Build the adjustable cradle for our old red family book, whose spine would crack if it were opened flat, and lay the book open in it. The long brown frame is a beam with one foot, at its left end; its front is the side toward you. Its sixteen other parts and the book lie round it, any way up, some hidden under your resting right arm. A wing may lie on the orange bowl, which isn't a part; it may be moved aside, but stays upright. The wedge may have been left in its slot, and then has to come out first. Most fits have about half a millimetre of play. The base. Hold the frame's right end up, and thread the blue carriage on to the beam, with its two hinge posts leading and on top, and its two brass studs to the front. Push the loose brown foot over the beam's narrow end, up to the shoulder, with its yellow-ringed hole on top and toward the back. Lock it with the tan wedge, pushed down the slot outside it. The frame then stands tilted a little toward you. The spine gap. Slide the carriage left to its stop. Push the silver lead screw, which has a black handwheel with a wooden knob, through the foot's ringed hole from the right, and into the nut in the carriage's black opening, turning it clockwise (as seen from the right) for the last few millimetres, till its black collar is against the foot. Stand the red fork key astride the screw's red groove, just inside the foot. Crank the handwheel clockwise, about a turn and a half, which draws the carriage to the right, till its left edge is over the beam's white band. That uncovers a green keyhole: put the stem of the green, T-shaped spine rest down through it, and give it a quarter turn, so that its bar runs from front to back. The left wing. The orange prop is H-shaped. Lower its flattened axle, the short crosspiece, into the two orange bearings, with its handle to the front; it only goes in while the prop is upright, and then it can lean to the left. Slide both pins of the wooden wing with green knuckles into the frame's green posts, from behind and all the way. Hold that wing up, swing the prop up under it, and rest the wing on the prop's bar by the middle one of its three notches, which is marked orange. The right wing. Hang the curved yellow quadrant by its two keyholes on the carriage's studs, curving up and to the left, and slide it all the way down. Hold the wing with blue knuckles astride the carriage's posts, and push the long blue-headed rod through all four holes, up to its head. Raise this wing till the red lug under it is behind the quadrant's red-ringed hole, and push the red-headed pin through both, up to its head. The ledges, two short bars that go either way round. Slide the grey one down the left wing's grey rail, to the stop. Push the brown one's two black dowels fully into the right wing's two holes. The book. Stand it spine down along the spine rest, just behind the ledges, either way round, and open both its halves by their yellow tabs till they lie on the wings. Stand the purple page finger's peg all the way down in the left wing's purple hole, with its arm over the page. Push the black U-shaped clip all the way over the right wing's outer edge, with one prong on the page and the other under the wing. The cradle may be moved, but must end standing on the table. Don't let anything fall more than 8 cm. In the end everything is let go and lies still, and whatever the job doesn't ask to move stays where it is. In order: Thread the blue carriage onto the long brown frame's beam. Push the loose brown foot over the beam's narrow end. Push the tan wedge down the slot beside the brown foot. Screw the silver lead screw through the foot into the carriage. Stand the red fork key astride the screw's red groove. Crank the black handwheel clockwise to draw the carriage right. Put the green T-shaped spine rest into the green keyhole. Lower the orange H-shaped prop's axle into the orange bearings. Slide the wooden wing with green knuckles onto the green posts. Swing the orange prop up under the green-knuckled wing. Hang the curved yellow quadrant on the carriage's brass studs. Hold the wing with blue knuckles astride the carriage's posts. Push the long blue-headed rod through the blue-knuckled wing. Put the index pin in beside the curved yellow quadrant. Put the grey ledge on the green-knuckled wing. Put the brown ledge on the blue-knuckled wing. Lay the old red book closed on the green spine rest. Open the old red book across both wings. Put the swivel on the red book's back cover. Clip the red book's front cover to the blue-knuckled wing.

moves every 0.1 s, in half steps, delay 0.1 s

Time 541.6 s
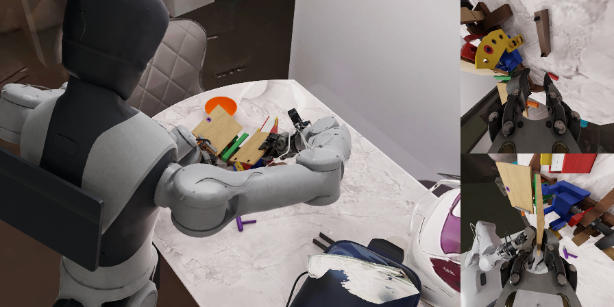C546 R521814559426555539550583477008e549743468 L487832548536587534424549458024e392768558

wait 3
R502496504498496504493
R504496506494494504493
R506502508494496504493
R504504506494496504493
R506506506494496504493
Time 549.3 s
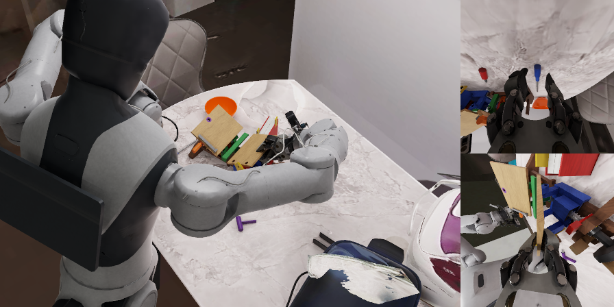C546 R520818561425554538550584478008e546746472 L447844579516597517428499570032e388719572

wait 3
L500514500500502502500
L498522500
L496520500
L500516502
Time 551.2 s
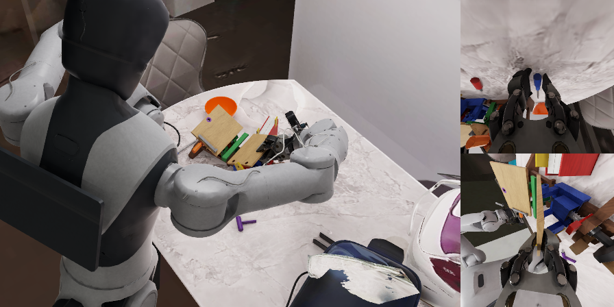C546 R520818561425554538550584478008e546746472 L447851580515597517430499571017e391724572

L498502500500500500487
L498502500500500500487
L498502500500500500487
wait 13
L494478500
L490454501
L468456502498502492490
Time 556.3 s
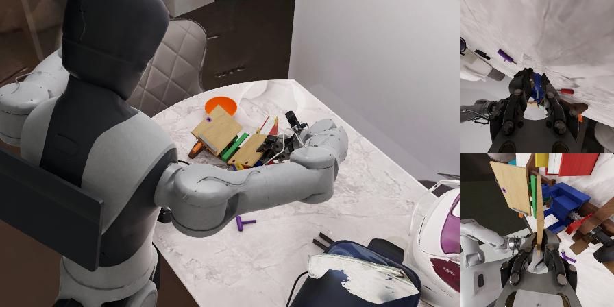C546 R520818561425554538550584478008e546746472 L477842529560580500437547561014e388744570

L515492509
L510494505
L508494502
L506496500
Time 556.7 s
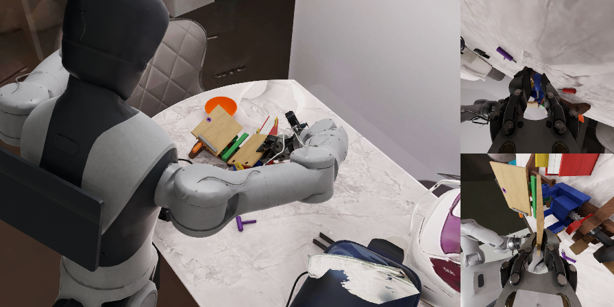C546 R520818561425554538550584478008e546746472 L478842530560580500437547561014e389744570

L504496500
L504496502
L504496502
L504496500
L504496500
L504496500
L504496500
L504496500
L502496502
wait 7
L496500500498498500490
R500498502502498500493 L494498502498496500490
L496498502
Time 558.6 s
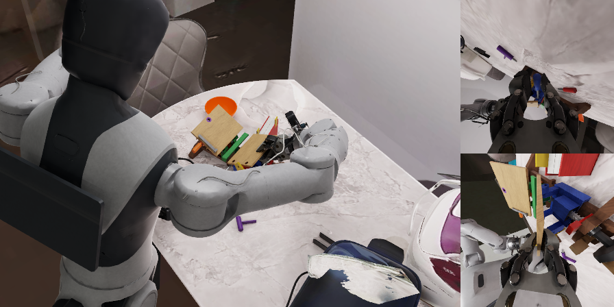C546 R520818561425554538550584478008e546746472 L478841531560580500436548561014e389744570

hold
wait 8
R498498500500502502493
R498498500500502504493
hold
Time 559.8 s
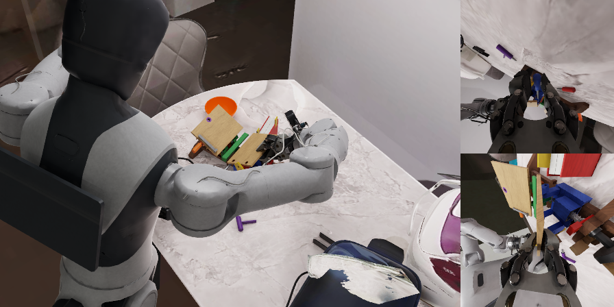C546 R520818561424553538549585479008e546746472 L478841531560580501436548560014e388744570

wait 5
L500500502
R500500500 L500500504
L502498504
L504498506
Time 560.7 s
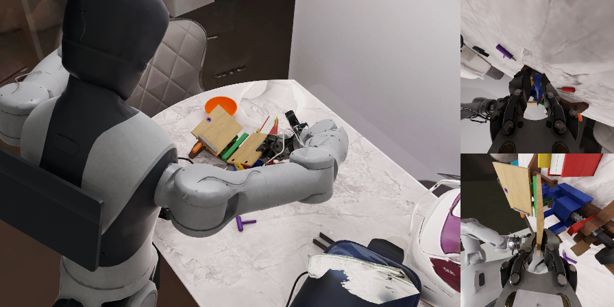C546 R520818561424553538548585479008e546746472 L478841531560580500436548560014e388744570

L506498508
L505498510
L506500508
L506500508
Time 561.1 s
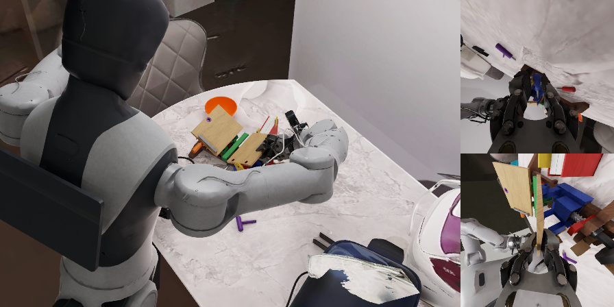C546 R520818561424553538548585479008e546746472 L478841532560580500436548560014e388743570

L508498506
L508498508
L506498508
L507498510
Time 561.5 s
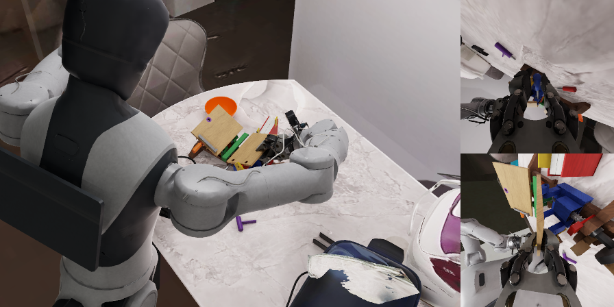C546 R520818561424553538548585479008e546746472 L479841532560580500436548560014e389743570

L504498508
L504498506
L502498504
L502498504
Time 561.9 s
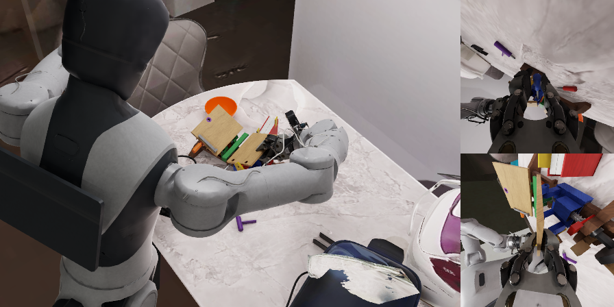C546 R520818561424553538548585479008e546746472 L480841533560580500436548560014e389743570

L502498504
L502500504
L502500504
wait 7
R500498500 L502500502
L502498504
R498500502 L502498504
R500502502 L502498504
L502498504
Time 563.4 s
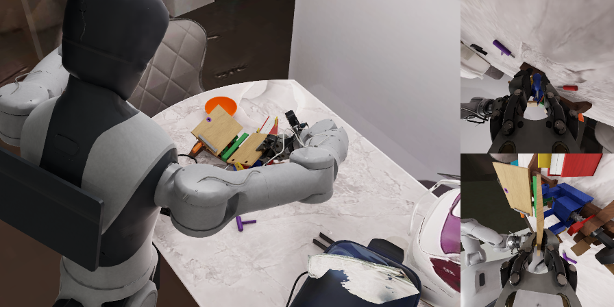C546 R520818562424553538548585478008e546746472 L480841534560580500436548560014e389743570

R502502500 L504500504
R504502498 L504500504
R502500498 L504500504
R502498498 L504498504
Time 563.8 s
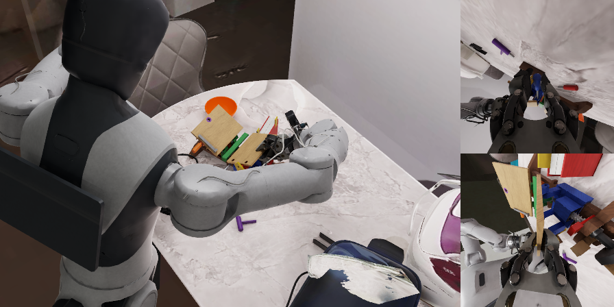C546 R520818562424553538548585479008e546746472 L481841534560580500436548560014e389743570

R500498498 L504496504
R498496500 L504496504
R498500502 L502498506
L502498506
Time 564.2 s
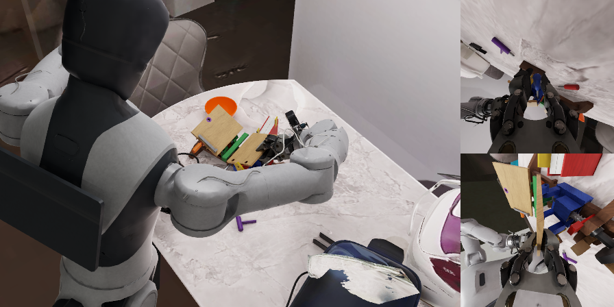C546 R520818561424553538548585478008e546746472 L481840535560580500436548560014e390742570

R500502502 L504500508
R500504500 L504500508
R500502500 L504498508
R500500500 L504498506
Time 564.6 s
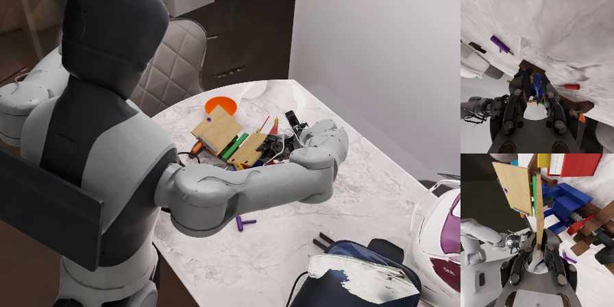C546 R520818561424553538548585478008e546746472 L482840536560580500436548560014e390742570

L504498504
hold
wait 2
L504496508
R498500500 L509494516
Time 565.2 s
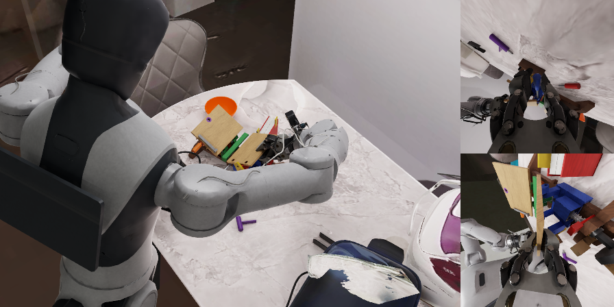C546 R520818562424553538548585479008e546746472 L482840537560580500436548560014e390742570

L513494519
L513496517
L509498512
L507498510
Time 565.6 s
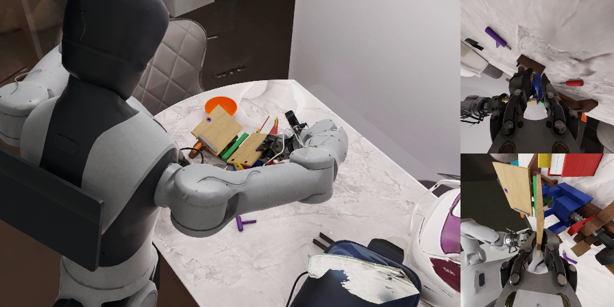C546 R519818562424553538548585479008e546746472 L484840540560580500436548560014e390741570

L509498510
L509500510
L509498510
L509498510
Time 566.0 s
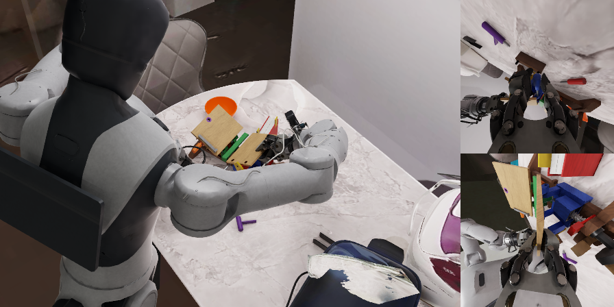C546 R519818562424553538548585479008e546746472 L486839541560580501436548560014e391740570

L507498510
L504498504
hold
hold
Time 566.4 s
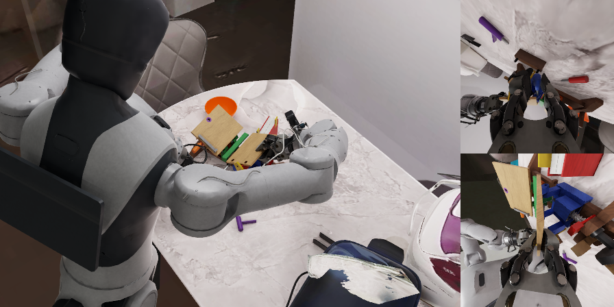C546 R519818562424553538548585479008e546746472 L487839543560580501436548560014e392740570

hold
L504498506
L509496510
L511496511
L508498508
L508498508
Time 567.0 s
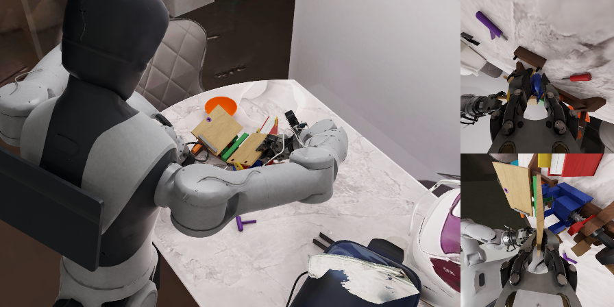C546 R519818562424553538548585479008e546746472 L488839544560580501436548560014e392739570

L509498510
L509498510
L506498506
hold
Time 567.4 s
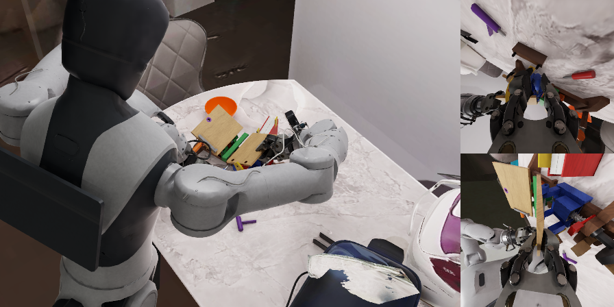C546 R519818562424553538548585479008e546746472 L490838546560580501436548560014e393739570

hold
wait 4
L502500502
L504498502
L502498504
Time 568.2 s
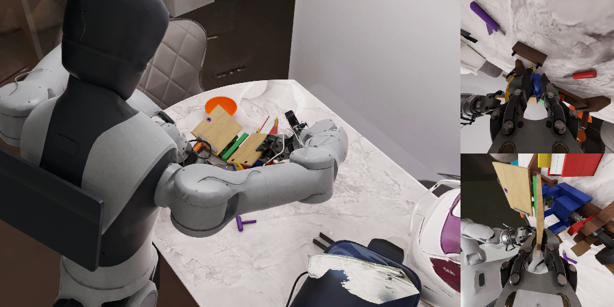C546 R519818562424553538548585479008e546746472 L490838547560580501436548560014e393739570

L502498506
L504500508
L504502508
L506500506
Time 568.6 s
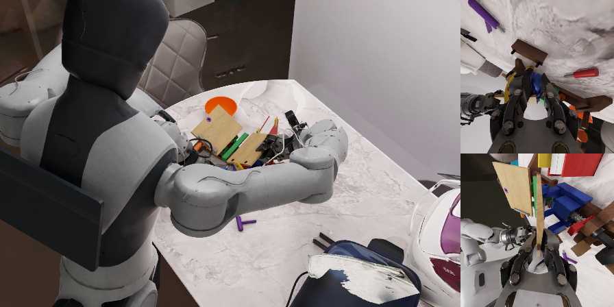C546 R519818562424553538548585479008e546746472 L491838548560580500436548560014e393739570

L506498506
L504498508
L505496512502498498490
L505496512
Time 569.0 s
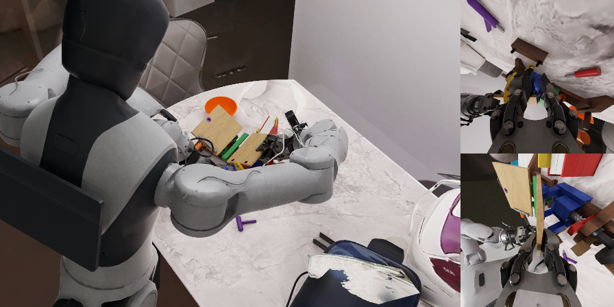C546 R520818562424553538548585479008e546746472 L491838548560580500436548560014e394738570

L505496510
L500498506
L500500504
L500500504
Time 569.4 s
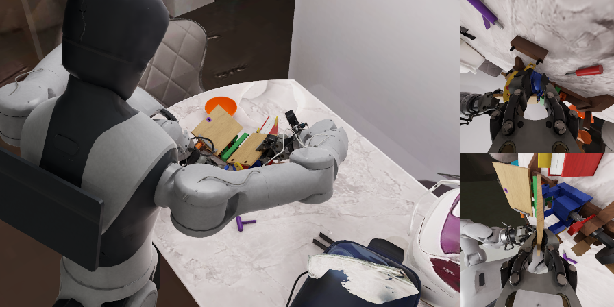C546 R520818562424553538548585479008e546746472 L492837549561579501436548560014e394738570

L500500504
L500500504
L500500504
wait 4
R498500502498498500493 L500500502
R498500504498496500493 L502502504
L504502504
R498502500498500502493
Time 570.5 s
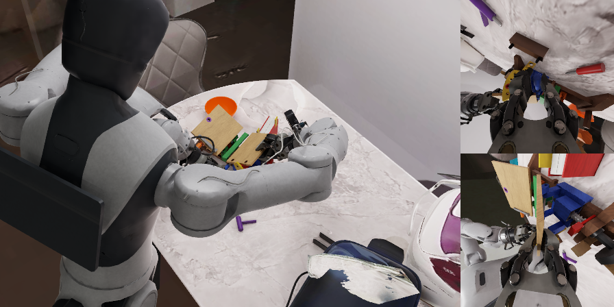C546 R519818562424553537549585479008e546747473 L493837550561579502436549559014e394738570

R498502498 L500500498
R498502496500502502493 L500500500
R496502496 L502500500
R496502494502500500493 L502500500
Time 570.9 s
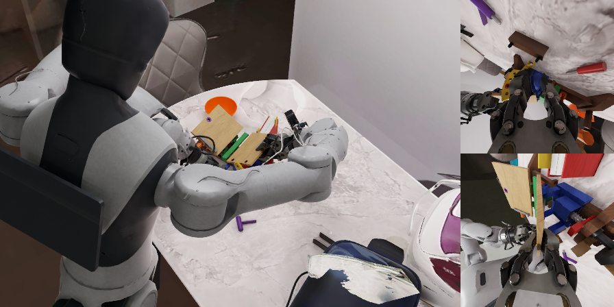C546 R519818562424553537548585478008e545747473 L493837550561579502436549559014e394738570

R496500496 L502500502
R496500498500496498493
R496502500498496500493 L502500502
R498502500 L502500504
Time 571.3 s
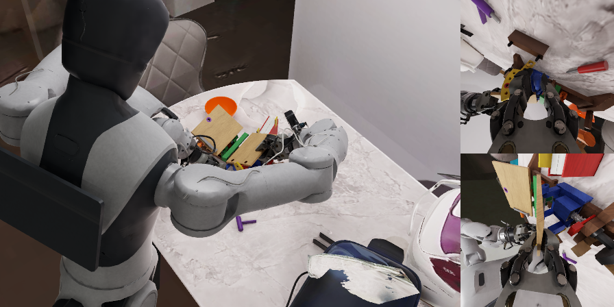C546 R519818562424553537549585479008e546747472 L493837551561579501436549559014e394738570

R498502500498500502493 L504500504
R496502498 L504498506
R496502496 L504498508
R496502496500502502493 L504498508
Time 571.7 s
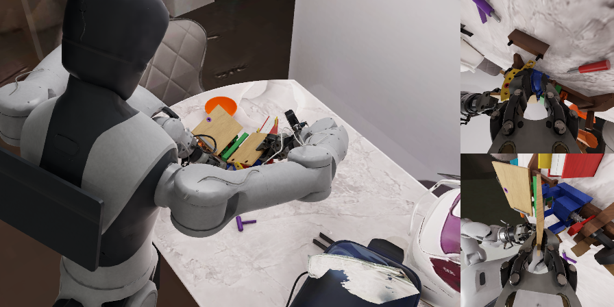C546 R520818562424553537548585479008e545747473 L494837551561579501436549559014e395738570

R494502496 L504498508
R496502496 L504498508
R496502498 L502498508
R496502498 L502498506
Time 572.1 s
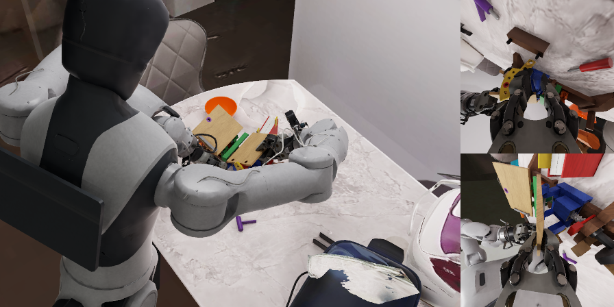C546 R520818562424553538548585479008e546747473 L494837552561579501436549559014e395738570

R496502498 L502498504
R496502498 L502498504
R496502498 L502498504
R496502498 L502498504
R496502498 L502498504
R496502498 L502498504
R496502498 L502498504
R496502498
R496502498
R496502498
R496502498
R496502498498496500493 L504496508504500498490
R496502500 L507494514504498498490
L505496512
R496504498 L505496510
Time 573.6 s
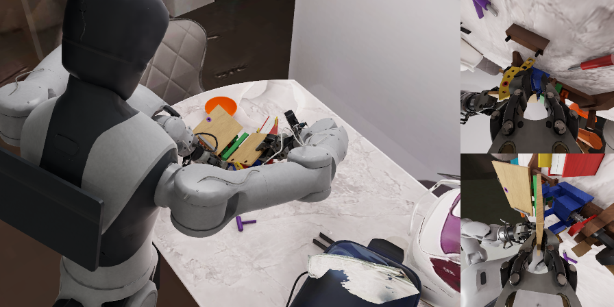C546 R519818562423552537548585478008e545747473 L495837553561579502436548560014e395738570

R496506494498498500493 L507496512
R496504494 L509494514
R496504494498500500493 L509494514
R496504494 L509494514
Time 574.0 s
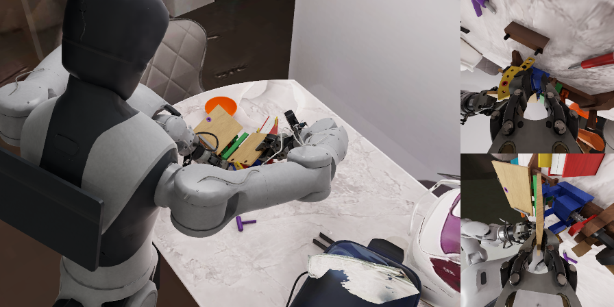C546 R519818562423552537547585478008e545747473 L495837554561579502436548560014e396738570

R496504494 L511494515
R496504494 L511494515
R496506494 L509494514
R494506494 L509492514
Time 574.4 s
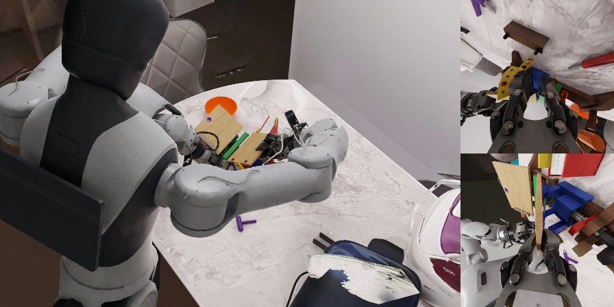C546 R519818562423552537547585478008e545747473 L495837554560580501436548560014e396738570

R494506494 L509492514
R494506494 L509494514
R494506494 L509492514
R494506494 L509492514
R494506494 L509492514
R494506494 L509492514
R494506494 L509492514
R494506494 L509492514
R494506494 L509492514
R494506494 L509492514
R496504496 L504496508502498498519
R498502498500498502493 L502498504500500500519
R500500502 L498502498498500500515
L497504490
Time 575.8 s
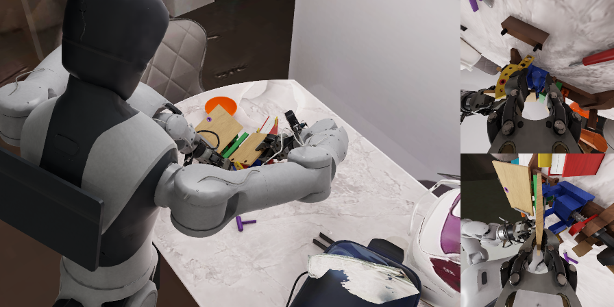C546 R519818562423552537547586478008e545747473 L496836555561579502435548559031e396738570

L498504492
L496502492
L495502490
L497504490
L497504490
L497504490
L498504492
L498504492
L498504492
L498504492
L498504492
L498502494
